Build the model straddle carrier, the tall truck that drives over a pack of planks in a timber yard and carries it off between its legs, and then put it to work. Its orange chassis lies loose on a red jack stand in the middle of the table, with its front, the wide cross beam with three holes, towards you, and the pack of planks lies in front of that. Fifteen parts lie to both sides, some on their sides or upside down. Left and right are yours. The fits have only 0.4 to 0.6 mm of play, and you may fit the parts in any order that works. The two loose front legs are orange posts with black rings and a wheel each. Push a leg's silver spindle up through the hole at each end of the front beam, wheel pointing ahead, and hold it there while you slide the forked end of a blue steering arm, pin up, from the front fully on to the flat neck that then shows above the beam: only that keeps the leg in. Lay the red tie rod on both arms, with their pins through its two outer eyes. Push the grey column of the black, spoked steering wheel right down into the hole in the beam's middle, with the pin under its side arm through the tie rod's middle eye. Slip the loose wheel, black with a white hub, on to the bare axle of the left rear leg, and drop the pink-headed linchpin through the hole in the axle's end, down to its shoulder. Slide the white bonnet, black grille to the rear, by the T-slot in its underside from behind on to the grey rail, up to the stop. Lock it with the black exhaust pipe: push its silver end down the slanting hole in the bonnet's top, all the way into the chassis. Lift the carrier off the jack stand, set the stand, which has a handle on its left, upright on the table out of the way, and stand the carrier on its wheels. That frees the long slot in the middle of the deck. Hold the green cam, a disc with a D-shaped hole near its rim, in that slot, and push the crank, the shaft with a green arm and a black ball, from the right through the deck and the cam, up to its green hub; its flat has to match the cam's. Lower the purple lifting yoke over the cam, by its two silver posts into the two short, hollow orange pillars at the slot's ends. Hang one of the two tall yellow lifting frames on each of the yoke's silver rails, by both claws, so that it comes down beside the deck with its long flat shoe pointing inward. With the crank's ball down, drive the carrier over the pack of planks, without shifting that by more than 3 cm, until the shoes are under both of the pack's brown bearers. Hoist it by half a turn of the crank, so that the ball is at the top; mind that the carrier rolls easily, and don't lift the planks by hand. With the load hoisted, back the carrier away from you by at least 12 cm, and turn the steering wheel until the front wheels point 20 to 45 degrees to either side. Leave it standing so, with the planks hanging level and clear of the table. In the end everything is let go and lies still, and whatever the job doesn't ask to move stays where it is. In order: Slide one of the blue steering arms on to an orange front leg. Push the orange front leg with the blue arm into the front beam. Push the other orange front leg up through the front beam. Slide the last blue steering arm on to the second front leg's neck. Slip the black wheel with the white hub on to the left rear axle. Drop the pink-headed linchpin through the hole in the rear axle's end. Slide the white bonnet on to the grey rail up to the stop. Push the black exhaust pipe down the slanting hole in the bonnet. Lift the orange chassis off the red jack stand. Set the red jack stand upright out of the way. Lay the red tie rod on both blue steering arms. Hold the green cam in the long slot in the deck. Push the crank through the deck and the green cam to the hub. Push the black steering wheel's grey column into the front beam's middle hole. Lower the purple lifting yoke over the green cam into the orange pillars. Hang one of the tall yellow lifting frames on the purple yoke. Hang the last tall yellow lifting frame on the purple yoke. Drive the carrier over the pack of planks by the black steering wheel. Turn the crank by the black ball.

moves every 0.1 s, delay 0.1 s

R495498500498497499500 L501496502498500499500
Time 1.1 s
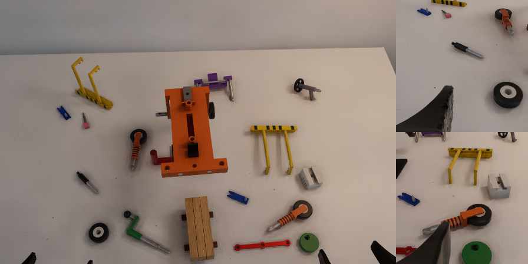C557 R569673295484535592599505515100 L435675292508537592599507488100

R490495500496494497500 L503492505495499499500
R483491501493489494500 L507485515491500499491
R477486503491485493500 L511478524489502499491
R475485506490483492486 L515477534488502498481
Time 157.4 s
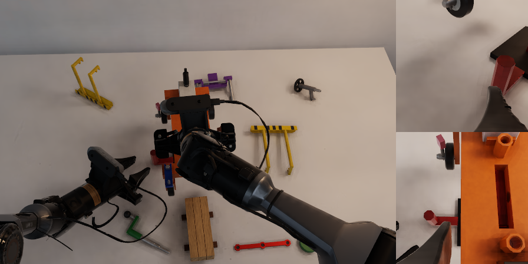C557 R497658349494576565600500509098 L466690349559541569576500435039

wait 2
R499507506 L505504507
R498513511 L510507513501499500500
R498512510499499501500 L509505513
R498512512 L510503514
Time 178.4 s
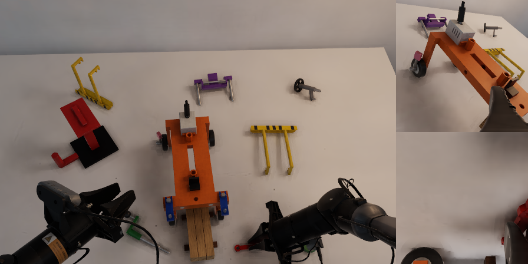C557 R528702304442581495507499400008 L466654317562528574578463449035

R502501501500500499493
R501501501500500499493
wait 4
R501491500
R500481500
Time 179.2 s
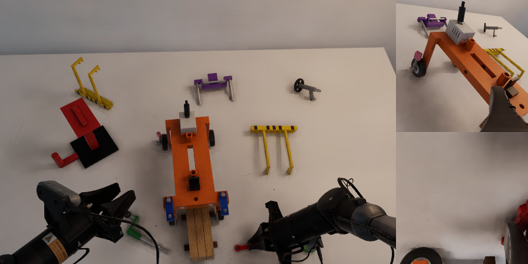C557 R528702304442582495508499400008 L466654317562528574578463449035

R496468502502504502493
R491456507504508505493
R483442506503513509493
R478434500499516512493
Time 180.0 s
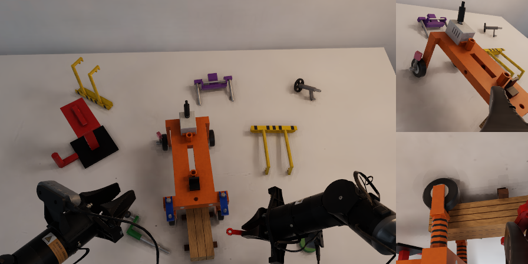C557 R521680306439579504489497401008 L466654317562528574578463449035

R451444512504490504493
R449451514504489503493
R455469510503490501493
R464483505501491499493
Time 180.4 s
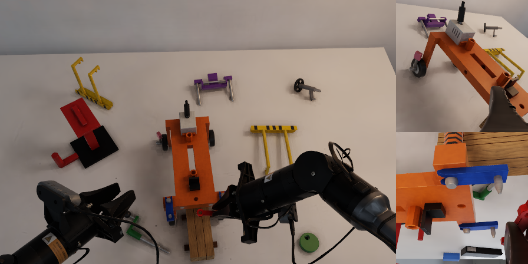C557 R505666311437578502498502400008 L466654317562528574578463449035

R473492501500493498493
R479494500499495499493
R485495498499496500493
R489496497499496500493
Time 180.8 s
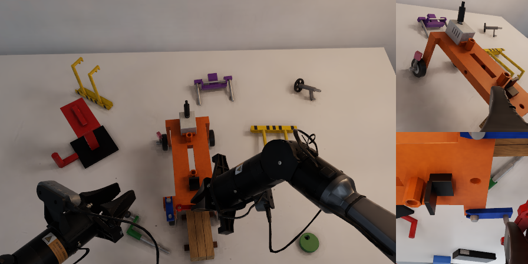C557 R497666314440580499505503400008 L466654317562528574578463449035

R491496496499497500493
R492495496499497500493
R492495496
R492495496498498501493
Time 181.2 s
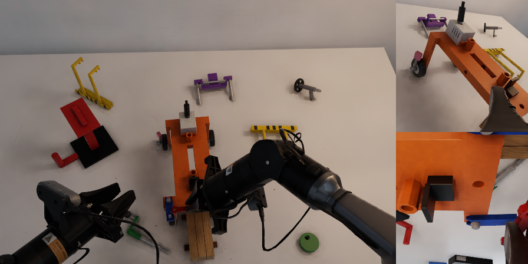C557 R494669314443582497507502400008 L466654317562528574578463449035

R492495497498498501493
R494492497
R496490496
R497489495
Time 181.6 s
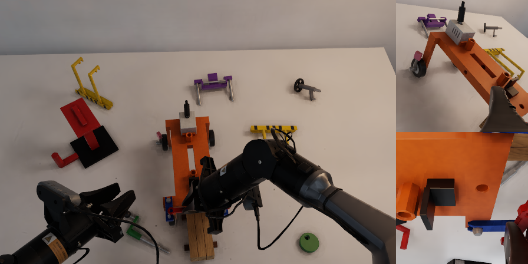C557 R493671314444583496508501400008 L466654317562528574578463449035

R497488495
R497488495
R497488495
R498489496
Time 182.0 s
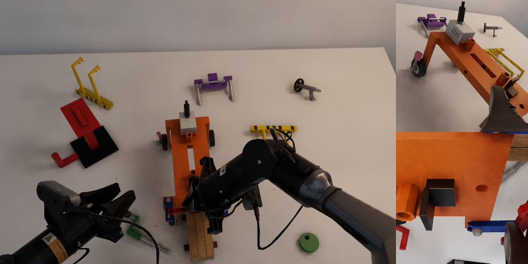C557 R493671314444583496509501400008 L466654317562528574578463449035

R498491497
R498492498
R499494499
R499496500
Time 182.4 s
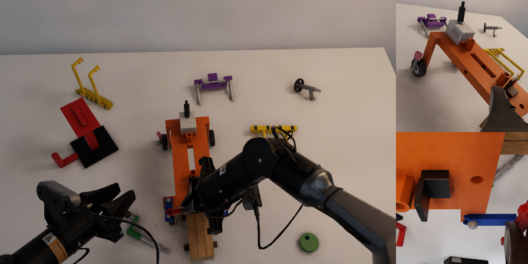C557 R492669313443582494510500400008 L466654317562528574578463449035

hold
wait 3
R500501499
R499502497
R499503498
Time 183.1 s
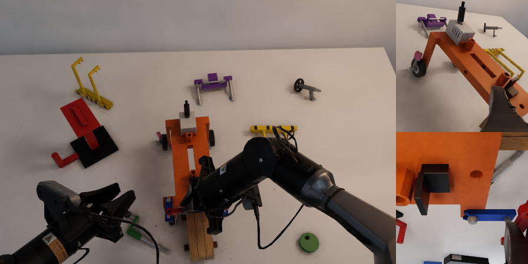C557 R492668313442582495510500400008 L466654317562528574578463449035

R500506498
R501508498
R501509498
R501508499
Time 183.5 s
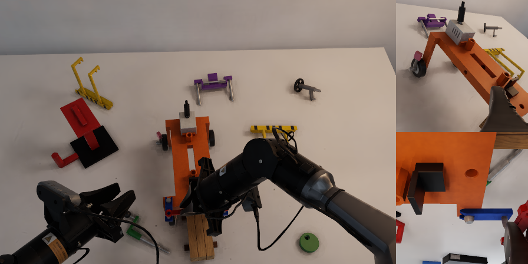C557 R492669312442581494510499400008 L466654317562528574578463449035

R501508500
R501509500
R501510500
R500511500
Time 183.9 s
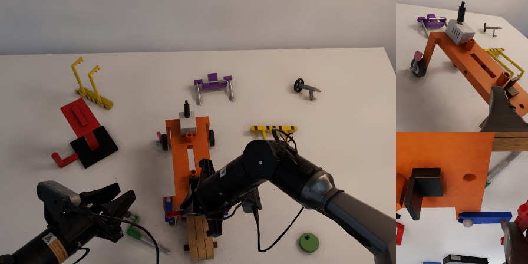C557 R492669312442581494509499400008 L466654317562528574578463449035

R500512501
R500513500
R501514500
R501513500
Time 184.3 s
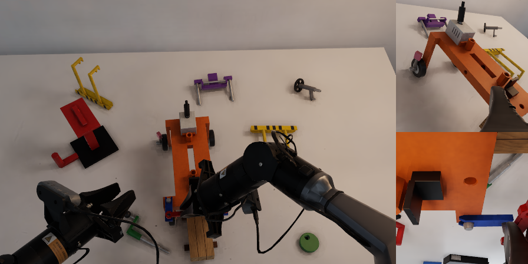C557 R492670312442581494509500400008 L466654317562528574578463449035

R501511500
R501510500
R501510500
R501510500
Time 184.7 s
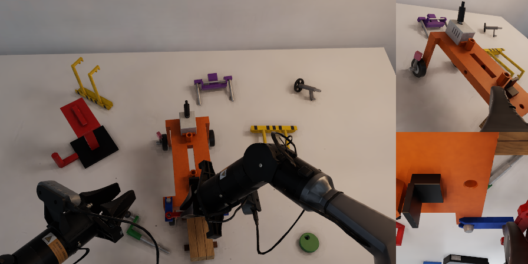C557 R492671312441581495509500400008 L466654317562528574578463449035

R501509500
R501506499
R500503499
hold
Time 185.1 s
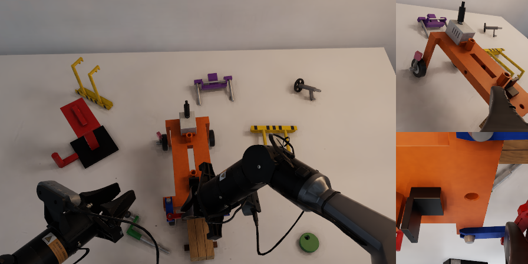C557 R492673312442582494509500400008 L466654317562528574578463449035

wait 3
R500500501
R500500502
R500499502
R500498502
R500498502
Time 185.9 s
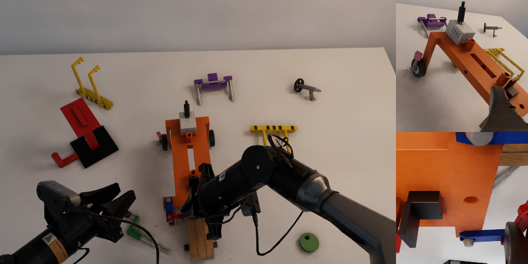C557 R492674312443582494509499400008 L466654317562528574578463449035

R500498502
R500498503
R500498502
R499498501
R499498501
R499498501
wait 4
R500500500500500500514
R500500499500500500512
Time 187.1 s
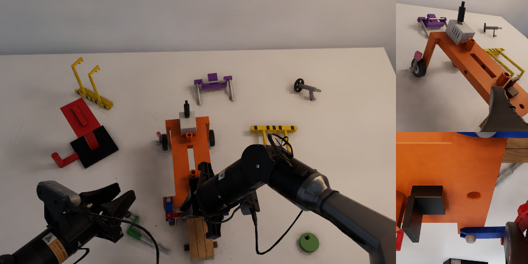C557 R492673313442581494510500400009 L466654317562528574578463449035

R505493500500500500508
R511486500
R513482500503497500500
R514481500506494500500
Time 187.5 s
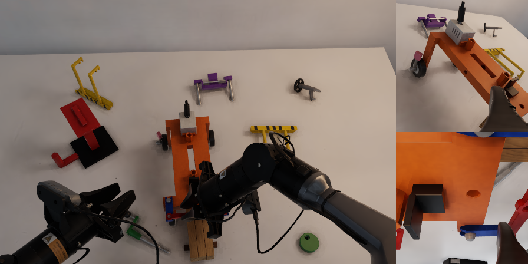C557 R493672313442581494510499400019 L466654317562528574578463449035

R514483500510489499500
R515485499512487498500
R517487497514484498500
R519488496515482497500
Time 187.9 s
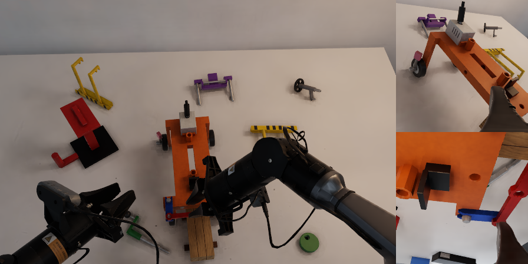C557 R496667313443582495520508402019 L466654317562528574578463449035

R520492494515480496500
R521497492514479495500
R522501491513479494505
R523504490513479494505
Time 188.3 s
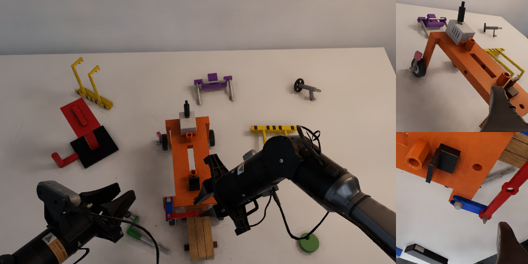C557 R500664311445584496541523411020 L466654317562528574578463449035

R523506489512479494506
R522507489512478493500
R522508489511478493505
R522510488511478493500
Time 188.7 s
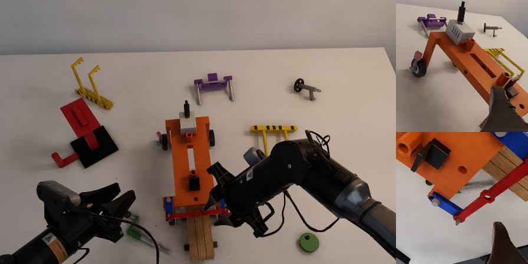C557 R506665309450587495561531427027 L466654317562528574578463449035

R522511488510477493500
R522512488509477493500
R521512488509477493505
R521513488509477493505
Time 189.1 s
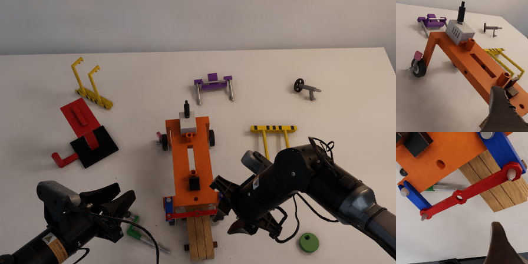C557 R511668305457590493578533448030 L466654317562528574578463449035

R521513489509477492505
R521513489508477492500
R520513489507476492505
R520513488507476493500
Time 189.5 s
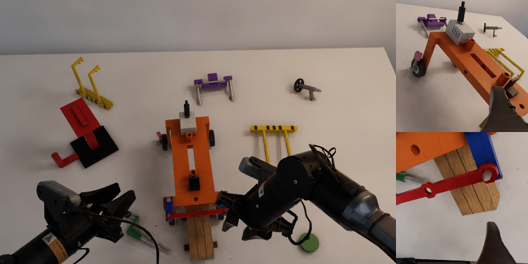C557 R517672303465593492590532471036 L466654317562528574578463449035

R519513488507475493500
R519513489507476493500
R514509492505483495500
R513508493504484495505
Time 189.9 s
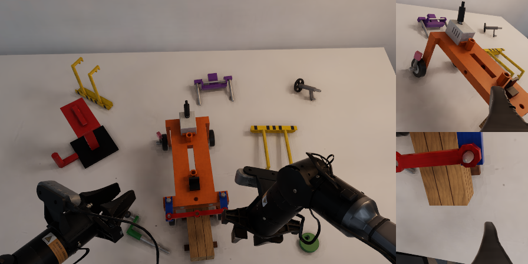C557 R521676300473596490596527496039 L466654317562528574578463449035

R512507494504485496505
R512507494504485496500
R511506495503489496500
R510505495503489496500
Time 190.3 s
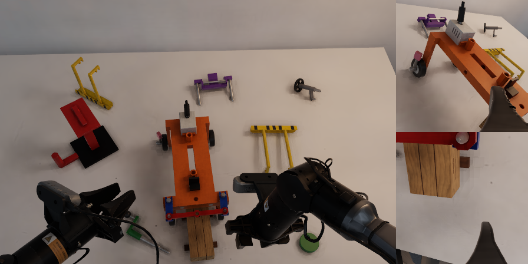C557 R524678299477597490596524511043 L466654317562528574578463449035

R510505495503488496500
R511506495503487496500
R511506495503487496500
R509504496502491497500
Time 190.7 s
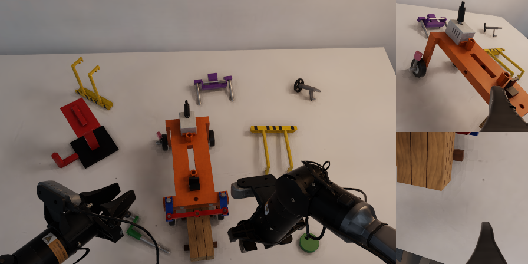C557 R526680298481598490595521523043 L466654317562528574578463449035

R507502497502495498500
R505501497501497499500
R505501497
R504501498
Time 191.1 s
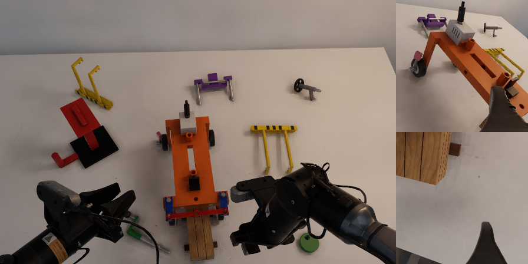C557 R527680298483598490594519528043 L466654317562528574578463449035

R504501498
R503501499
R502500499
hold
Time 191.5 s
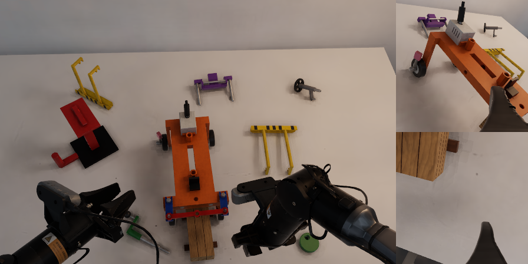C557 R528680297483598490594519529043 L466654317562528574578463449035

hold
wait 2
R504504499502493498505
R509507497503485496505
R512509497504480495505
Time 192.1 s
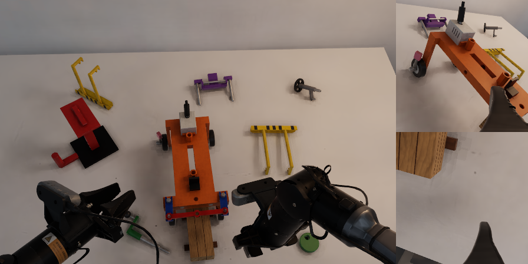C557 R529681297485598490593517533046 L466654317562528574578463449035

R513509498504477494500
R512509499504477494500
R512508499504477495500
R512508500504477495505
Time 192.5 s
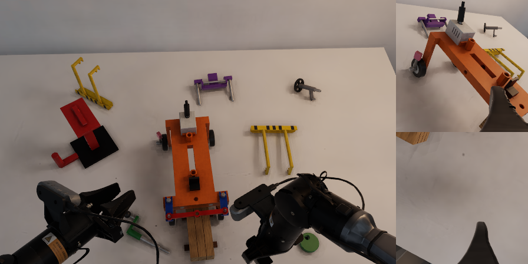C557 R533684295494599491582510556050 L466654317562528574578463449035

R512508501504477495505
R511507502505477494505
R511507502505477494500
R510506502504477494505
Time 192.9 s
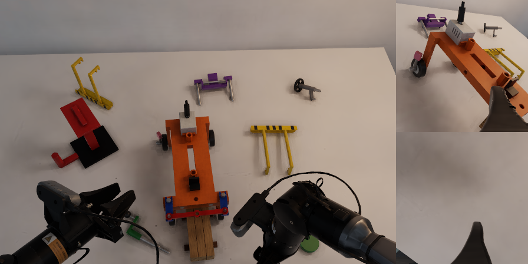C557 R537686295502600494565503576056 L466654317562528574578463449035

R510506503504477494500
R510506503503477494500
R510505503503477494500
R510505504503477494505
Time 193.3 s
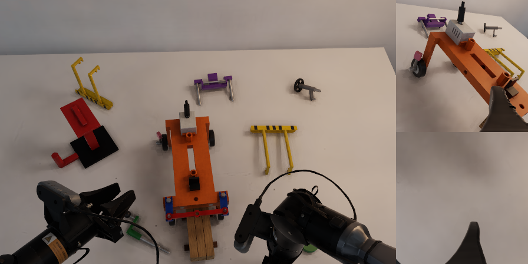C557 R541688295510599499544497590060 L466654317562528574578463449035

R510504504503477494505
R510504504503477494500
R510504504503477493500
R509503505503477493500
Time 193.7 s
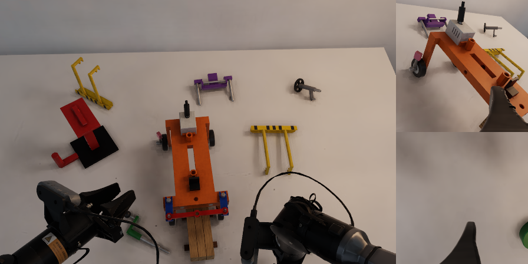C557 R545690296517598504518493598064 L466654317562528574578463449035

R509503505503477493500
R509502505502477493500
R509502505502477492500
R509502505502477492500
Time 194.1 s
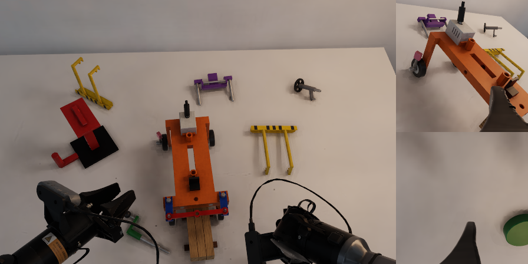C557 R548691297523597512492490599064 L466654317562528574578463449035

R508502504502478492500
R508502504502478492500
R508502504502478491500
R508501505502477491500
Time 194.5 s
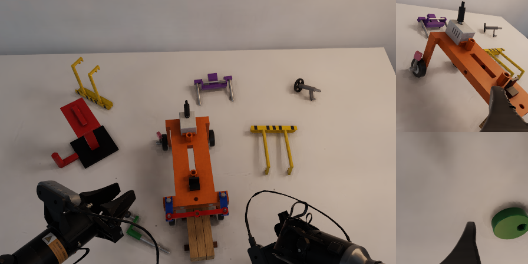C557 R551691298527594520466490594064 L466654317562528574578463449035

R508501505502478491500
R508500505501478491500
R508500504501478491500
R508500504501478490500
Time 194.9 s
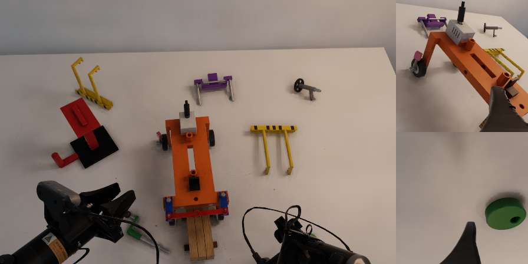C557 R554691300531591528443494582064 L466654317562528574578463449035

R507501504501478490500
R504501503501485493500
R501500502501492497500
hold
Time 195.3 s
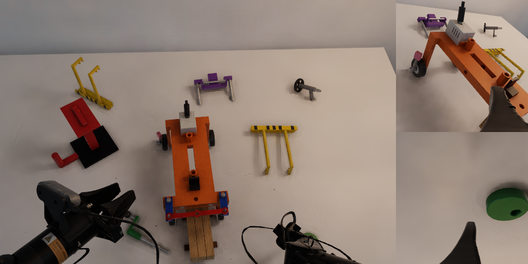C557 R557691300533587536427500568064 L466654317562528574578463449035

hold
hold
hold
R503509505
R506516508
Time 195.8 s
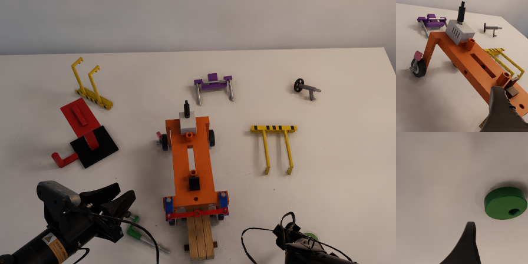C557 R556691301532587537425499567064 L466654317562528574578463449035

R505515507
R506515507
R506515507499501499500
R507516507
